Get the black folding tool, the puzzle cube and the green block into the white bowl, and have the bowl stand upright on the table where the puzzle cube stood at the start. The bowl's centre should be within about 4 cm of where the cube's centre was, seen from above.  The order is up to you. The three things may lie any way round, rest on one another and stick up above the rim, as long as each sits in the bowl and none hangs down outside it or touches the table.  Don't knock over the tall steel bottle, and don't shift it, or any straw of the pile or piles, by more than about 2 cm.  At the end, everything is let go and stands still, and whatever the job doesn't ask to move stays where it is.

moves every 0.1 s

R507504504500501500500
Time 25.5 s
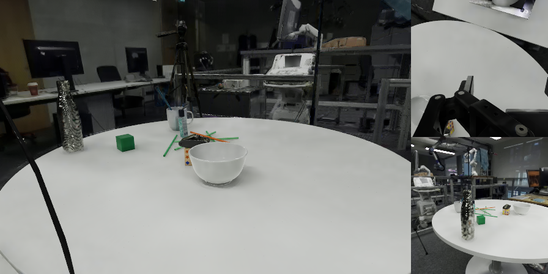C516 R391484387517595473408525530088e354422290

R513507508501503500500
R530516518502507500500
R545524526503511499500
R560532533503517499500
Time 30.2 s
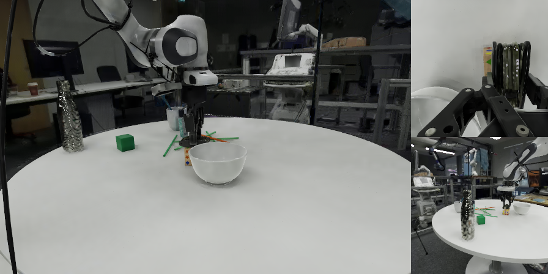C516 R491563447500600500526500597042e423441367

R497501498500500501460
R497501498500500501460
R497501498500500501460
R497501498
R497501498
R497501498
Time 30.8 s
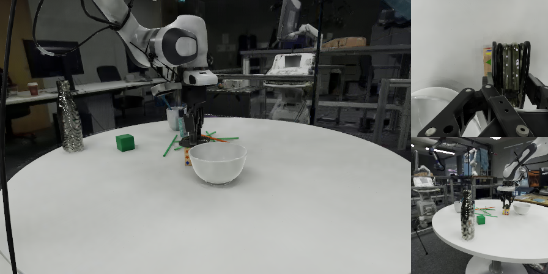C516 R491563447500600500526500597042e423441367

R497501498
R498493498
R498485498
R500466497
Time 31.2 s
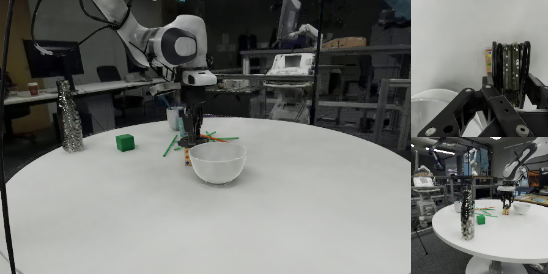C516 R490563447500600500527500596042e422440366

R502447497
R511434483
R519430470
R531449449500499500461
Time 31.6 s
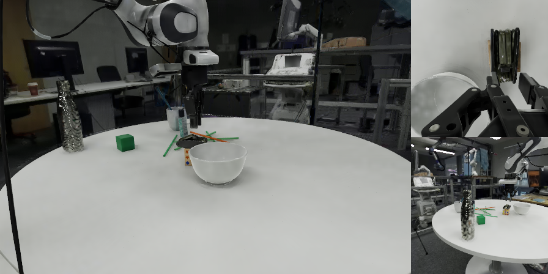C516 R493548443500600500527500596028e420435361

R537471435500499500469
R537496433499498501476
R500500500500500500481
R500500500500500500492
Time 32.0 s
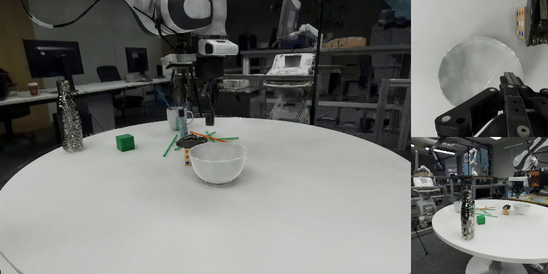C516 R501545427499600499528501596000e420431355

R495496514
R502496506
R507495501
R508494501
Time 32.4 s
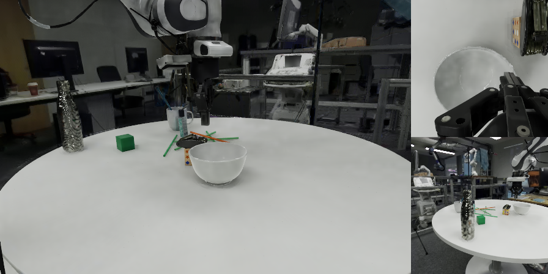C516 R499545429499600499528501596000e419431356

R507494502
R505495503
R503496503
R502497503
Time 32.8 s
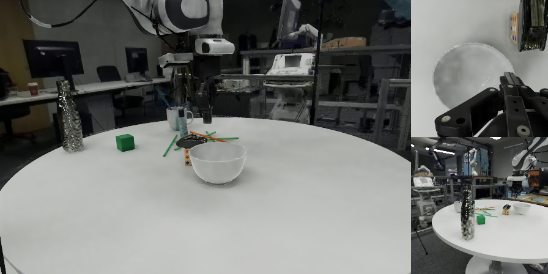C516 R501544430500600500528500596000e419431356

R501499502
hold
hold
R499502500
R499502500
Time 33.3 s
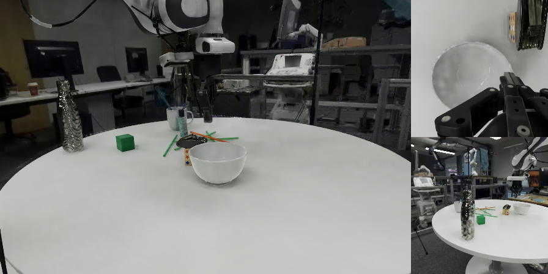C516 R501543430500600500528500596000e419431356

R493503508499499500540
R488504516499498500540
R478508533500496500540
R471512546500494499540
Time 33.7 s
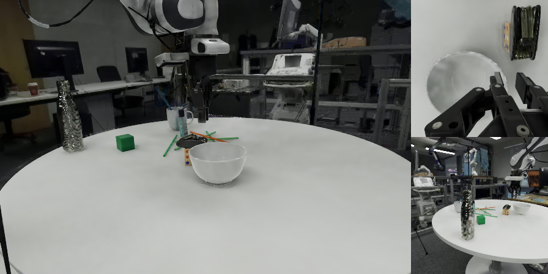C516 R496544435500600501525499597029e418431357

R473515545499495499540
R480518539499496498540
R493515524500498498540
R503511512500499498535
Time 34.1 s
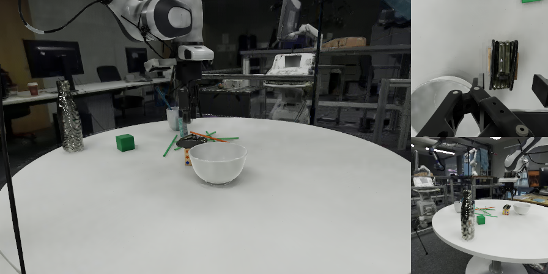C516 R487547446499600500521500598068e417433362

R508506504500500498525
R509503502500500498515
R508503501500500498505
R508503501
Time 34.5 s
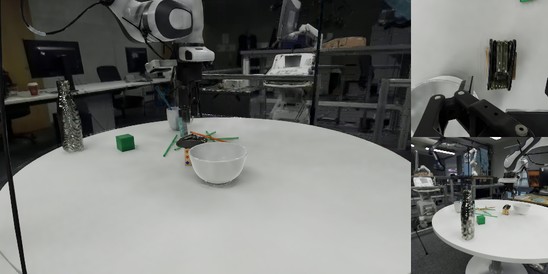C516 R488548446499600500521500598088e418434362

R507504501
R505503501
R503502501
hold
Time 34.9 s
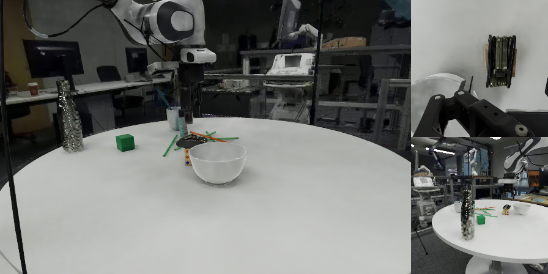C516 R490549447500600500521499598088e418435363

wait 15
R498509498
R496518498500501500500
R495534498499502501500
R495547498
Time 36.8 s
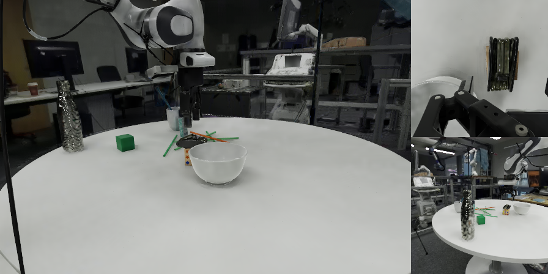C516 R489553446500600500522500598088e419436364

R497547499
R499541500
R501526500500501500460
R501513501501500500460
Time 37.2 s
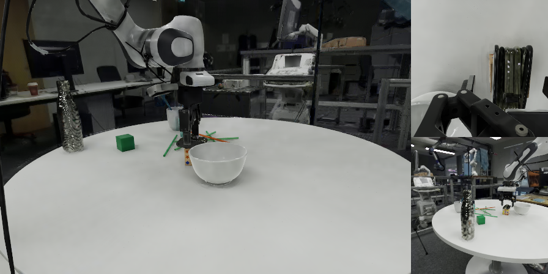C516 R488564446499600499523501597079e421440367

R501504501501500499460
R501501501501500499460
R500501500500500500460
R500501500500500500460
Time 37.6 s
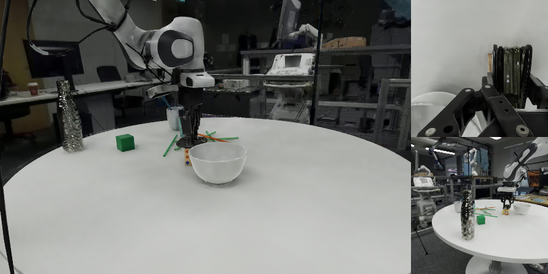C516 R489564446500600500523500597043e422440367

R500502499500500500460
R500502499500500500460
R500502499500500500460
R500501499
R500501499
R500501499
R500501499
R500493499
R500485499
R501466498
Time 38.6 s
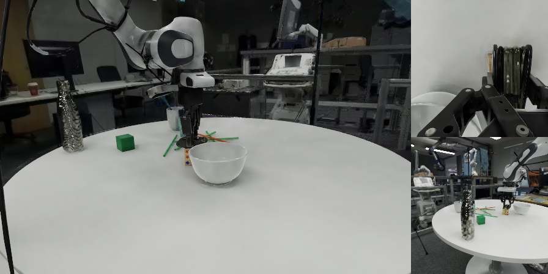C516 R489564446500600500523500597043e421440366

R501447496
R508442482
R514443468
R523461447
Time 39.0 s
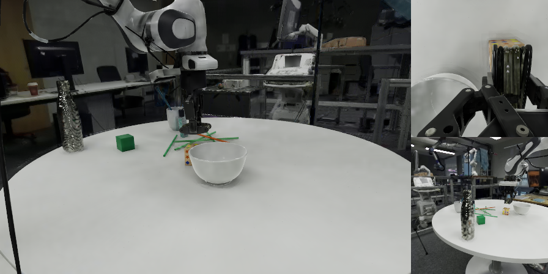C516 R493552443502600500524499597043e419435362

R529479431
R529491427500498503490
R526496430501498503490
R517495449502498503490
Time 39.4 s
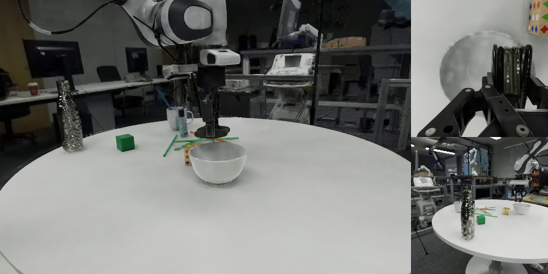C516 R505551421501600497525502597043e421432355

R510493466503498502490
R501491485503498501490
R496489498503498501490
R494489503503498501490
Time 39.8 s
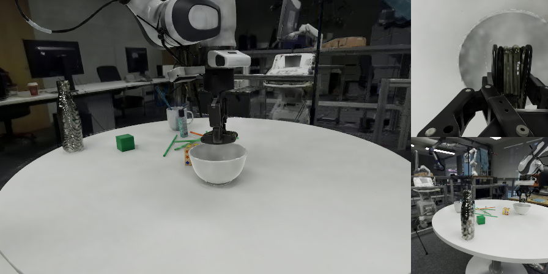C516 R508552414501600497525503597043e422431353

R494488505503498501490
R494489505503498501490
R494489504503498501490
R495490504503499501490
